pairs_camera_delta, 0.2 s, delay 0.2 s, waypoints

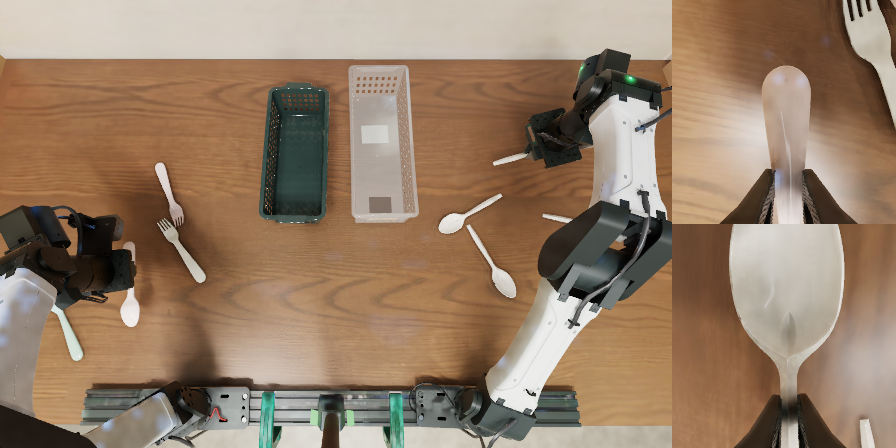R 403 -148 753, -1 13 99, 26 96 -12, 10. L -391 89 681, -2 10 99, 99 -14 4, 16. Camera 750, 0 -27 -96

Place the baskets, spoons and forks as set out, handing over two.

R: position x=+2 y=-11 z=-15 rotation rx=+3.3 ry=+0.6 rz=-0.7 grip=-10 | L: position x=+0 y=+3 z=+1 grip=-16
